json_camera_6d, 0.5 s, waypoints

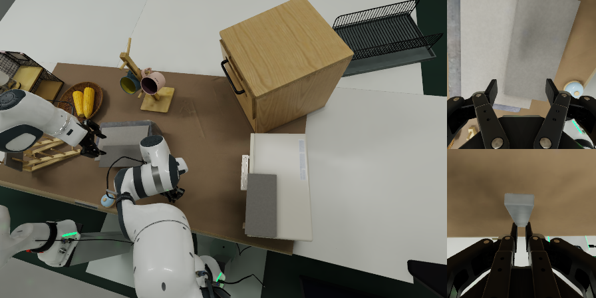R -218 214 887, 1 70 71, 96 20 -21, 14. L -489 -15 852, 18 33 93, 17 92 -36, 70. Camera 921, -15 -34 -93
{"right": {"position": [-0.218, 0.214, 0.887], "rotation": [0.285, -0.688, 0.668, 0.958, 0.196, -0.207], "gripper": 0.014}, "left": {"position": [-0.489, -0.015, 0.852], "rotation": [0.969, -0.225, -0.107, 0.173, 0.917, -0.359], "gripper": 0.070}}

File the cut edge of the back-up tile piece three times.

{"right": {"position": [-0.216, 0.214, 0.917], "rotation": [0.286, -0.675, 0.681, 0.958, 0.186, -0.218], "gripper": 0.000}, "left": {"position": [-0.501, -0.010, 0.842], "rotation": [0.663, -0.732, 0.153, 0.732, 0.592, -0.337], "gripper": 0.070}}
